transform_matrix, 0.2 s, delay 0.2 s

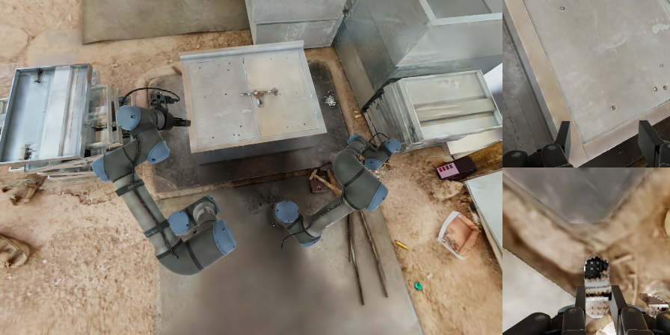R 282 -883 32, 4 -4 -100, 68 -73 5, 21. L 407 185 490, 40 -36 -84, -34 -91 23, 56. Camera -109 -14 1374, 30 -9 -95, -11 -99 5
right matrix: 0.730 0.682 0.035 0.282 0.683 -0.729 -0.039 -0.883 -0.001 0.052 -0.999 0.032; gripper: 0.021
left matrix: 0.850 -0.341 0.401 0.407 -0.196 -0.912 -0.360 0.185 0.488 0.227 -0.842 0.490; gripper: 0.056

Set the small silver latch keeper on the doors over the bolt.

right matrix: 0.754 0.656 0.039 0.304 0.657 -0.753 -0.039 -0.842 0.004 0.055 -0.998 0.112; gripper: 0.000
left matrix: 0.850 -0.341 0.402 0.407 -0.196 -0.912 -0.360 0.185 0.489 0.227 -0.842 0.490; gripper: 0.057
